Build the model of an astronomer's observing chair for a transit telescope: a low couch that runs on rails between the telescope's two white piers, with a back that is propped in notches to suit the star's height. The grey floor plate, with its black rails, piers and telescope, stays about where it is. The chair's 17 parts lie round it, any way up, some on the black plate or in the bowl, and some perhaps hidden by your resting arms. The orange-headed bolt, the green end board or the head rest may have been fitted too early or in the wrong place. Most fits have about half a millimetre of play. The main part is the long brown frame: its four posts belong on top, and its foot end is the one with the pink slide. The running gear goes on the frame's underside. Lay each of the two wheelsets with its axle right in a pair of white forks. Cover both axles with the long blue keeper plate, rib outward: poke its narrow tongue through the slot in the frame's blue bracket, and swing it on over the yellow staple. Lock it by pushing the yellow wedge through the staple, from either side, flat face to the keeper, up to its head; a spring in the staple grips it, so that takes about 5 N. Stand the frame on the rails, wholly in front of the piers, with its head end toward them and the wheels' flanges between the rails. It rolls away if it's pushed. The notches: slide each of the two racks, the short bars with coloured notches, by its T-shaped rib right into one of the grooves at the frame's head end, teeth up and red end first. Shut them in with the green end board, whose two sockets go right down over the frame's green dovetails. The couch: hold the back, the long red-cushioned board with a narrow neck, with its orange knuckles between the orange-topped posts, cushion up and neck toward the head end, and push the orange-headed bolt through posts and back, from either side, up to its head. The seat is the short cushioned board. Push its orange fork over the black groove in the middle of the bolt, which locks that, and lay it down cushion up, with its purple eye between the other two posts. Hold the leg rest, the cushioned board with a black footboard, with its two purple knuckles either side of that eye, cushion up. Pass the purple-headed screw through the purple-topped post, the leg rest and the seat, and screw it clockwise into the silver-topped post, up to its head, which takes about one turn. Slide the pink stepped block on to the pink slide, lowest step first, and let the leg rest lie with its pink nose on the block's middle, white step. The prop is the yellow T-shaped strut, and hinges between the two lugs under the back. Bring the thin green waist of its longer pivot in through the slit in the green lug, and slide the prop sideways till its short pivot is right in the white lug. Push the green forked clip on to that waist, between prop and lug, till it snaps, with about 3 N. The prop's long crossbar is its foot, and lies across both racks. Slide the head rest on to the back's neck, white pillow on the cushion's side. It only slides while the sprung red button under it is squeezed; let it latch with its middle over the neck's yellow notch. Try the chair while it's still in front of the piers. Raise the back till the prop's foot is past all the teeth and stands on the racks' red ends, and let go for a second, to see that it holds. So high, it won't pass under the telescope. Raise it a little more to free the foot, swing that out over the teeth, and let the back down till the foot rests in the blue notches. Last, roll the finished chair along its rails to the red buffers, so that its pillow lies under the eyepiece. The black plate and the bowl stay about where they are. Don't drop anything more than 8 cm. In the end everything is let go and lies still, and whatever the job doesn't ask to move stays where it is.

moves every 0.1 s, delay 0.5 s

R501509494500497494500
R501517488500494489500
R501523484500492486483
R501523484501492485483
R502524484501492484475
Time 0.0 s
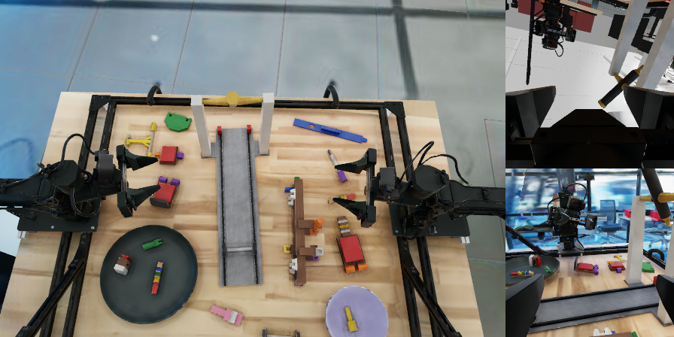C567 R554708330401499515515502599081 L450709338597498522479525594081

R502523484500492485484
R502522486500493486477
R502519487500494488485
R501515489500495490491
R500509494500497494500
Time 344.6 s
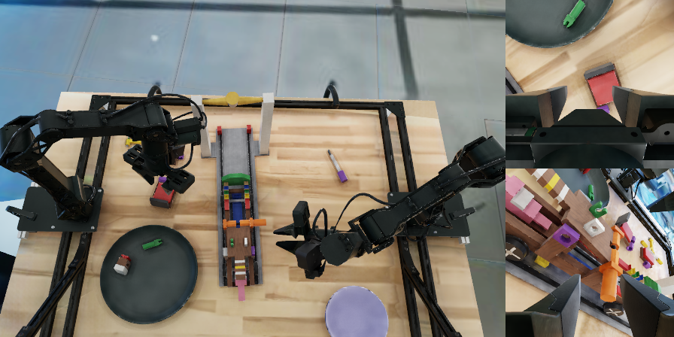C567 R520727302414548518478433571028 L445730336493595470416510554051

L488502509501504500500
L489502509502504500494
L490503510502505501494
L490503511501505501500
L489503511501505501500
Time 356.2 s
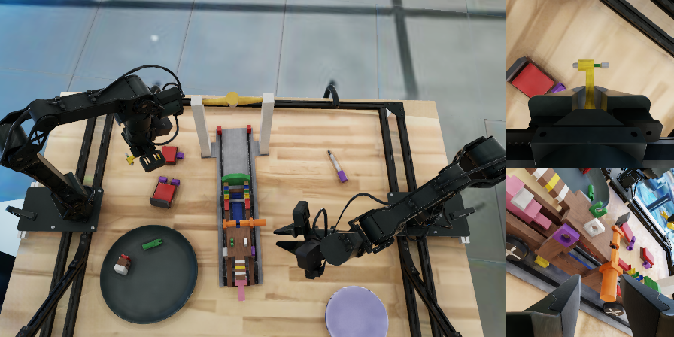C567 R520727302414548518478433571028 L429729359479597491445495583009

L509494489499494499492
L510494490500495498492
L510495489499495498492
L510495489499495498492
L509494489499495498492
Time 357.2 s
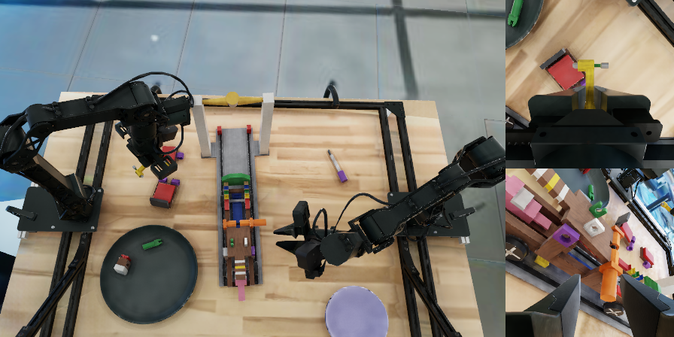C567 R520727302414548518478433571028 L437724348485598486431499573009

L511497490499495499492
L511496490499495499492
L511496489498496499492
L511496490498495498492
L507497494499497499492
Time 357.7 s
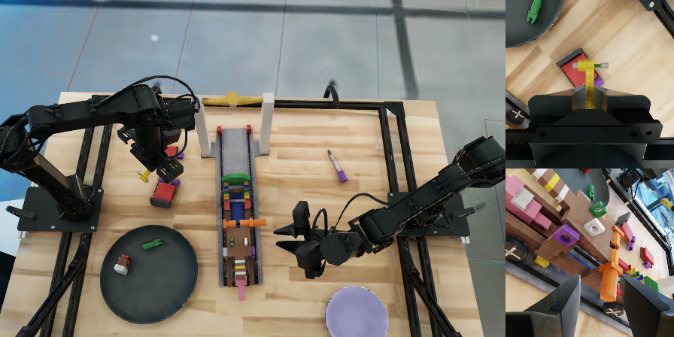C567 R520727302414548518478433571028 L441722344487598484427501569009

L507498494500497500492
L509497491499497500492
L512498490498496499492
L512498490498495499492
L512498490498495499492
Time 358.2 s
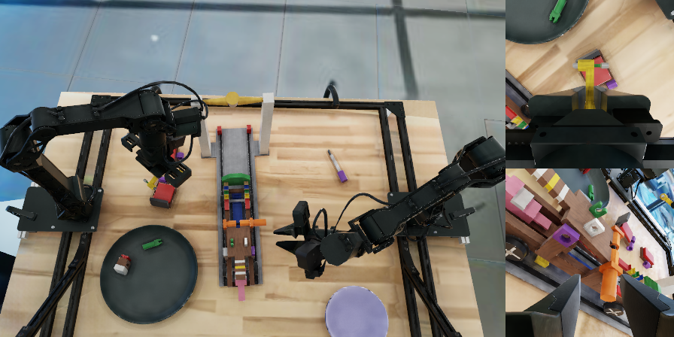C567 R520727302414548518478433571028 L446720339490598481422504562009

L512497490498495499492
L512497490498496499492
L512497491499496499492
L507498494
L508499495499497500492
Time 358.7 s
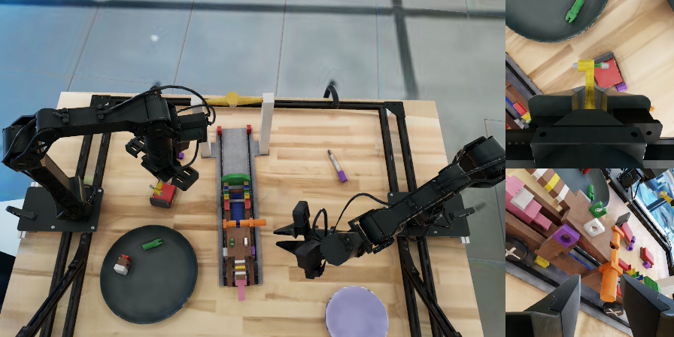C567 R520727302414548518478433571028 L451719335491597479418505557009

L511499493498496500492
L513499491498495500492
L513499490498495500492
L512499491498495500492
L512499491497496499492
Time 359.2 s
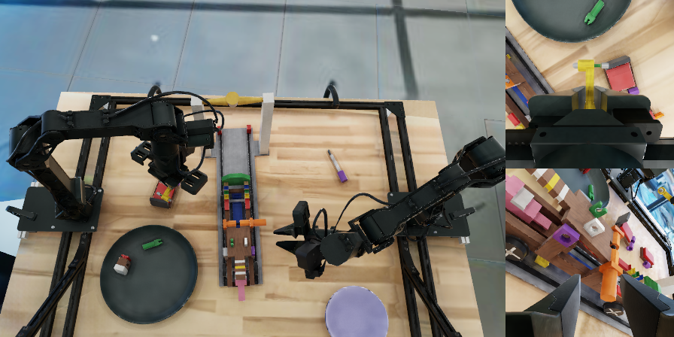C567 R520727302414548519478433571028 L455718331494597477415507552009

L513499491498496499492
L513499491498495500492
L508499494499497500492
L508500495498497500492
L511500493498497500492
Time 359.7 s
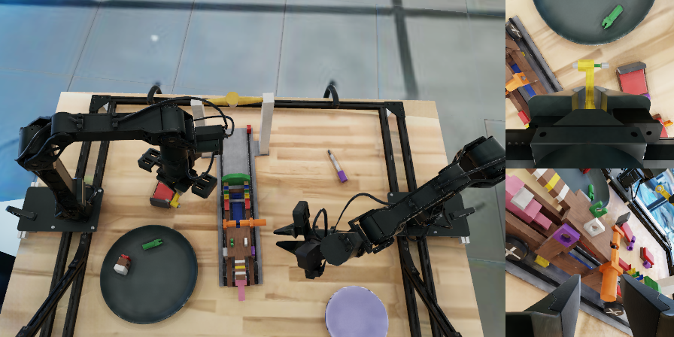C567 R520727302414548519478433571028 L461718327496596473411509545009

L514500492497496500492
L513501492497495500492
L513501492498495500492
L514500492498496500492
L514500491497496500492
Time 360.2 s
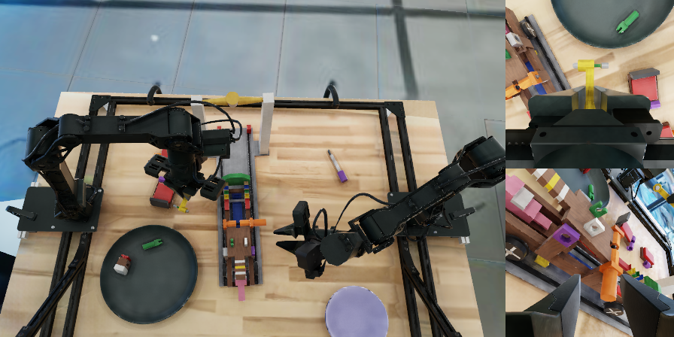C567 R520727302414548519478433571028 L467718323497595470408510539009

L513501492497495501492
L513501493497495501492
L513502493497495501492
L513502493497495501492
L514502493497495501492
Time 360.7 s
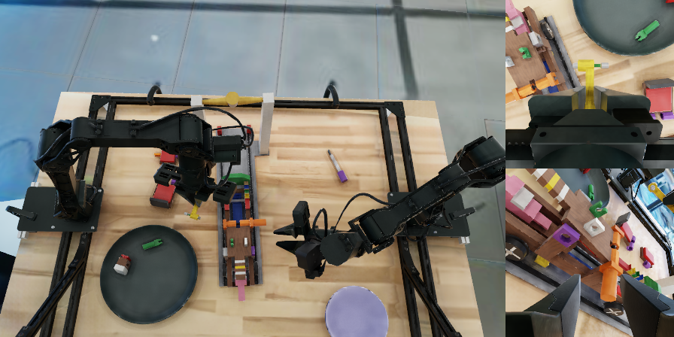C567 R520727302414548519478433571028 L473718319499594466406511532009

L514502492497495501492
L514503493497495501492
L513502493497495500492
L509500495497497500492
L508501496497497501492
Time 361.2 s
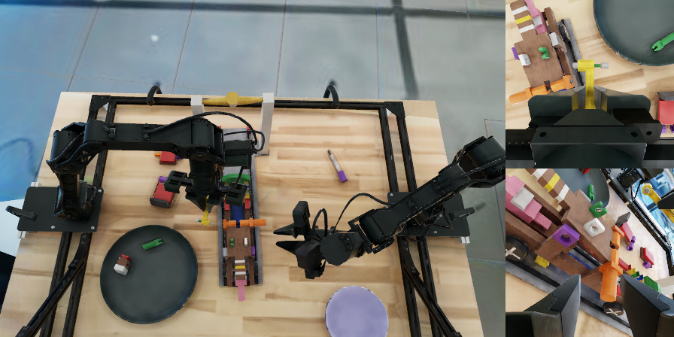C567 R520727302414548518478433571028 L479719315500593462403510523009

L510502495497496501492
L510504495497496501492
L509504496497496502492
L508502496497497501492
L508501496497497501492
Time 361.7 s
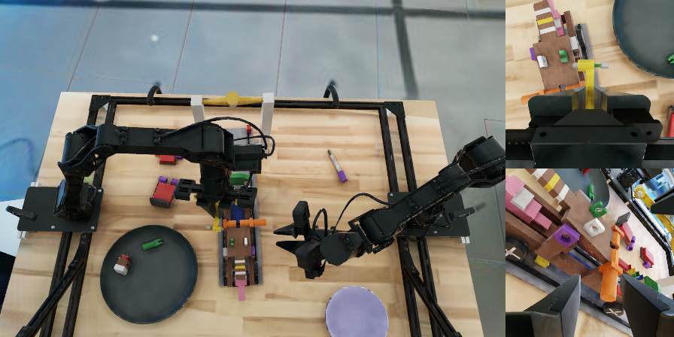C567 R520727302414548518478433571028 L485720312502591458402510516009

L507502497498497501492
L506502497498497501492
L505502497498498501492
L505501497498498501492
L504502498498497501492
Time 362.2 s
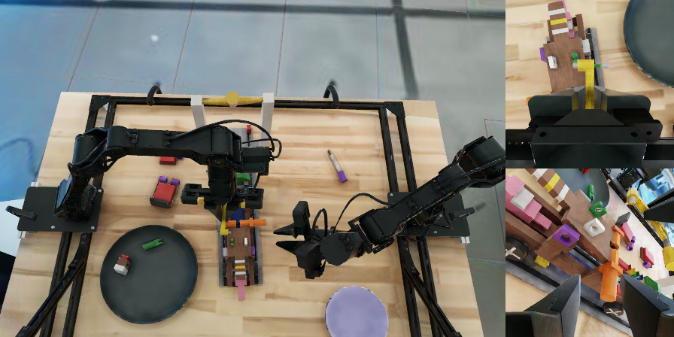C567 R520727302414548518478433571028 L489722311503589454401507509009

L503503498498497501492
L503503498497497502492
L504503499497497502492
L504503498497497502492
L504503499497496502492
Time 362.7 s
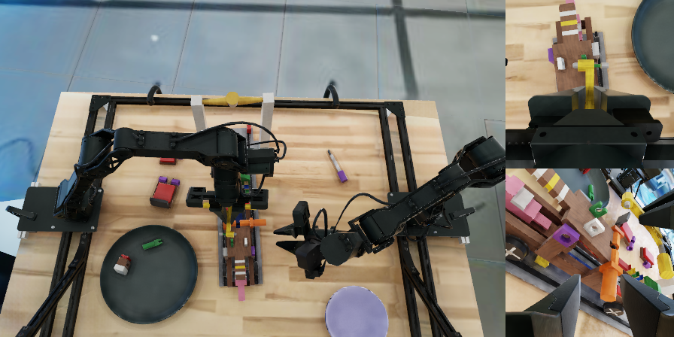C567 R520727302414548518478433571028 L492723309503588452400506504009

L504503498497496502492
L505503498498496501492
L504503498498497501492
L502501499
hold
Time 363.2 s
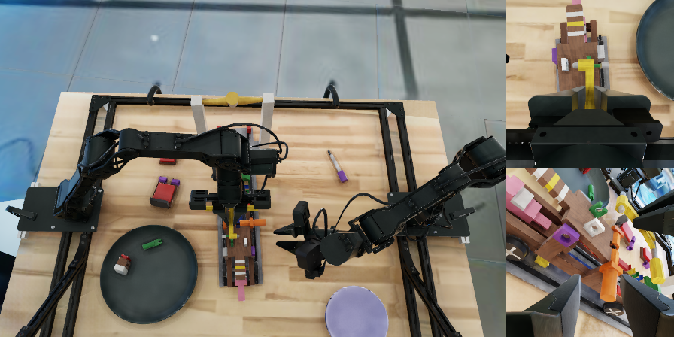C567 R520727302414548518478433571028 L493724309503586448400502498009

hold
hold
hold
hold
hold
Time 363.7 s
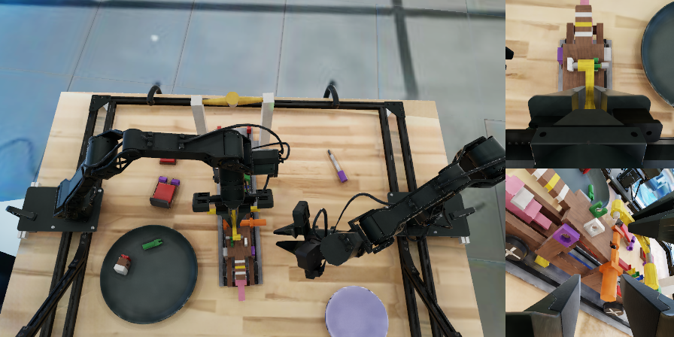C567 R520727302414548519478433571028 L495726308504584446400501494009

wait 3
L500503499
L500504498
L501504498501500500492
L501503497
L500504498502501500492
L500505498
L500503499
hold
L500502499
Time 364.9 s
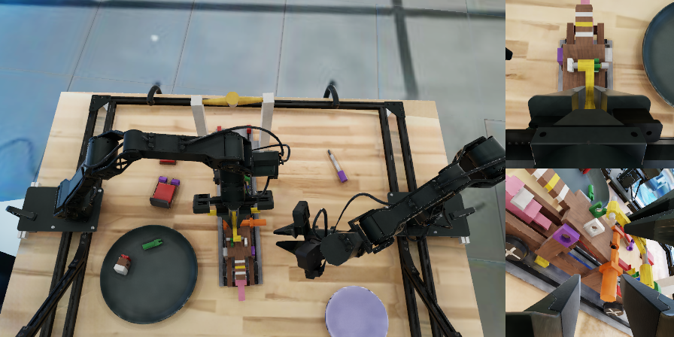C567 R520727302414548518478433571028 L495727307504585447400501494009

L500503499
L500504500
L500504500
L500505500
L500504500
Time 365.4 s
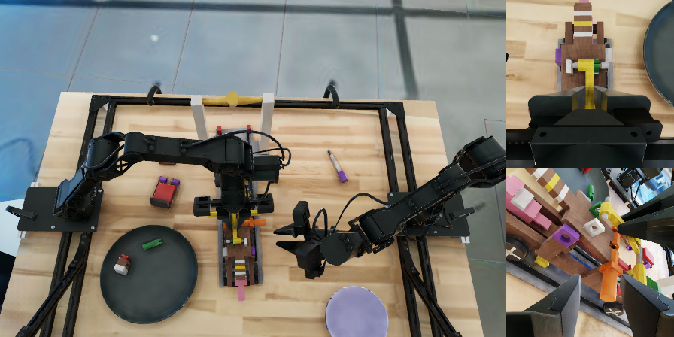C567 R520727302414548518478433571028 L495728307503585448400500495009

hold
hold
hold
hold
hold
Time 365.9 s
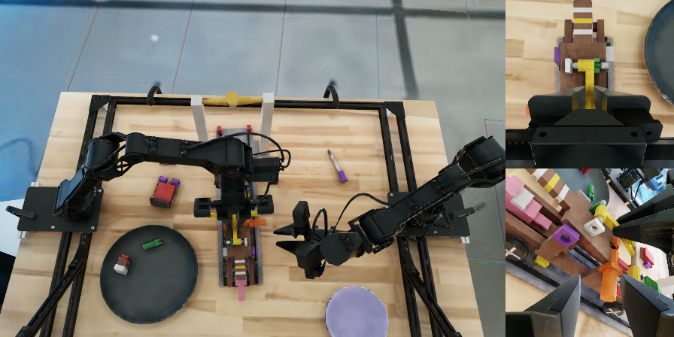C567 R520727302414548518478433571028 L495730306503585448400501495009

L500501500
L500503500
L500502500
hold
L501500500
L504500499
L504500500
L504499501
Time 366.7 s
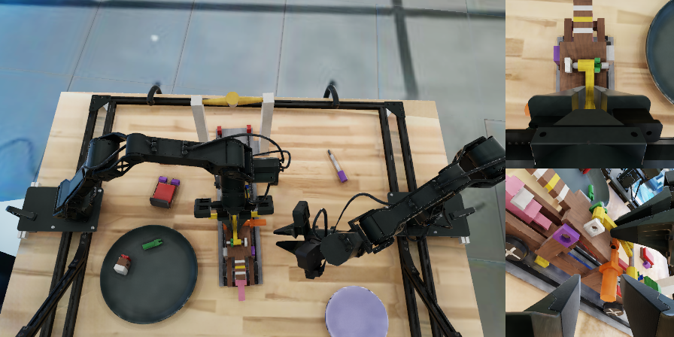C567 R520727302414548518478433571028 L495731306503585448400500495009

L505499501
L505500500
L503499500
hold
hold
hold
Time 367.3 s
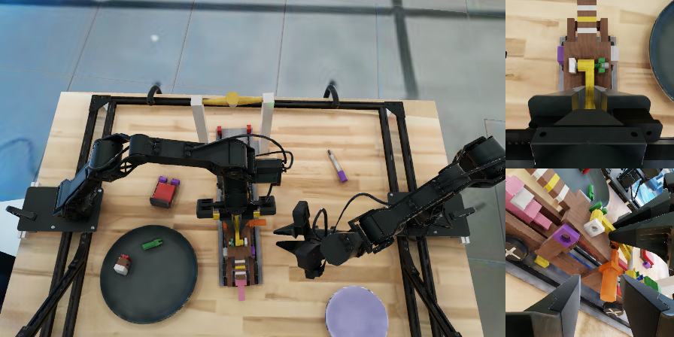C567 R520727302414548518478433571028 L497731306503585448400500495009

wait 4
L499501500497499500492
L499502500493499500492
L499503499494499500514
L499501499498500500514
L500500499500500500511
hold
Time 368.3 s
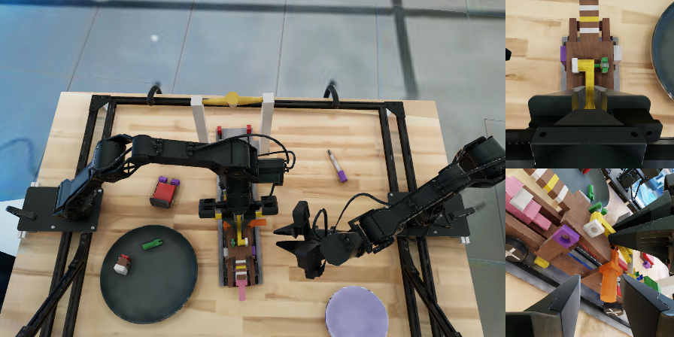C567 R520727302414548518478433571028 L497731306503585447400500494009

hold
hold
hold
hold
hold
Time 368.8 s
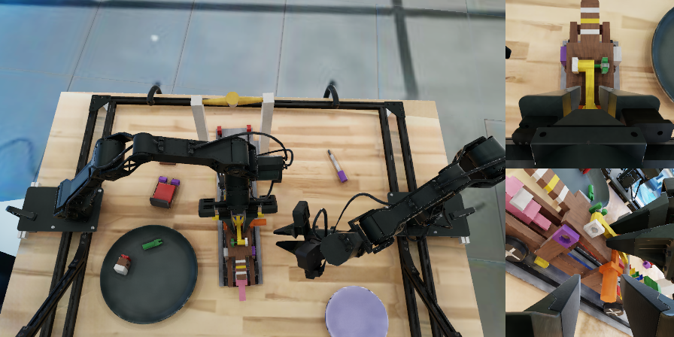C567 R520727302414548518478433571028 L497732306504582443400500494021

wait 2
L499496503
L499490507
L500487509
L499487510
L500491507
L499491506502503499500
L498491507505506499500
L493492503510510498500
L488498498513513498500
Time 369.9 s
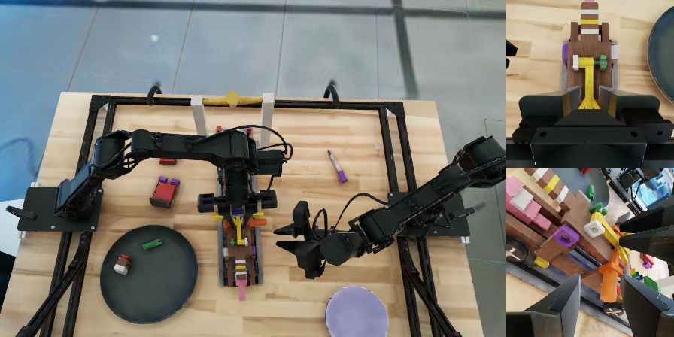C567 R520727302414548518478433571028 L497727309504582443400500493021

L491500496508509498500
L491502496505506499500
L489503496505506499500
L487503494507508498500
L488503494507507498500
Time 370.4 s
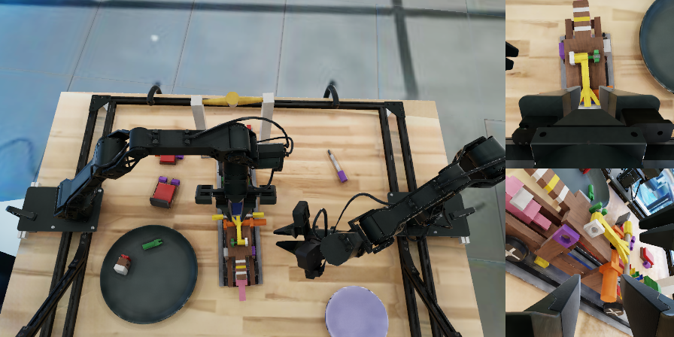C567 R520727302414548519478433571028 L495724311500588453400503506021

L489503495506506498500
L488504495505506498500
L487504494505506498500
L487505494505506498500
L487504494505506498500
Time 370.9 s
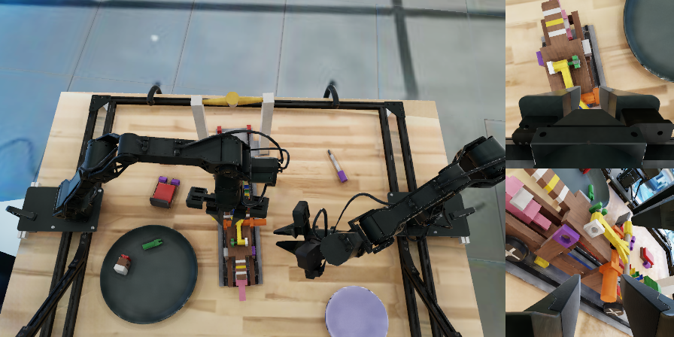C567 R520727302414548519478433571028 L489725308497592462402505519021

L491502497503504499500
L492503497503503499500
L489504497504503498500
L487504494504505498500
L487505495504505498500
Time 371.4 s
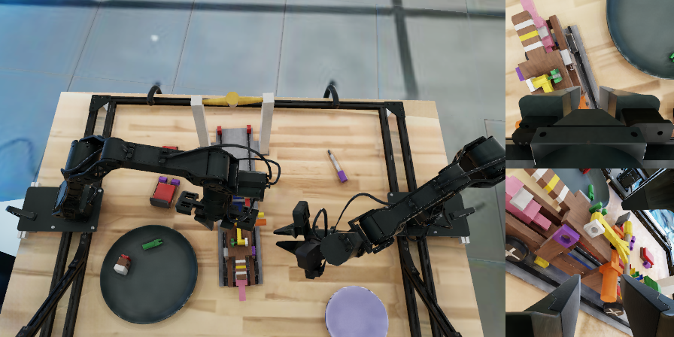C567 R520727302414548519478433571028 L482727306497595470405506529021

L487505495504505498500
L488504495505505498500
L487505496504505498505
L487505496504505498505
L487505497504505498500
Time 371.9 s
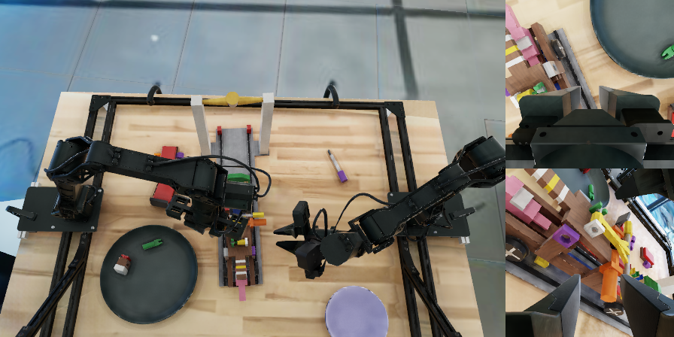C567 R520727302414548519478433571028 L477729304498597476407507536021

L487505497504504498500
L487505496504504498500
L487505496504505498500
L490504497503504499500
L491503498503503498500
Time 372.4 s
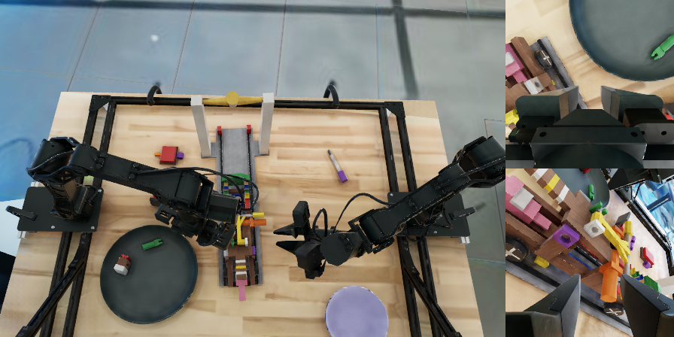C567 R520727302414548519478433571028 L470731302500599483411507545026

L489504498503504498500
L487505497503504498500
L487505497504505498500
L487505497504505497500
L487505498504505497500
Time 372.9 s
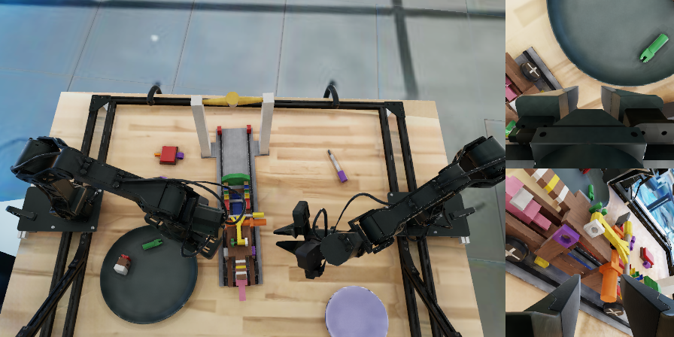C567 R520727302414548518478433571028 L464733301502599489414507551026

L491503499503503498500
L491504499503503499500
L489504499503504498500
L486505499504505497500
L486506499504505497500
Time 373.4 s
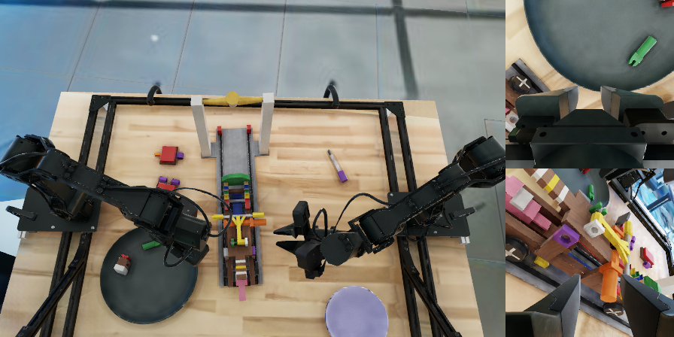C567 R520727302414548519478433571028 L457736299506600495419508559026

L487505499504505497500
L488505499504504498500
L489505499504505497500
L488506500504505497500
L487506501504505496500
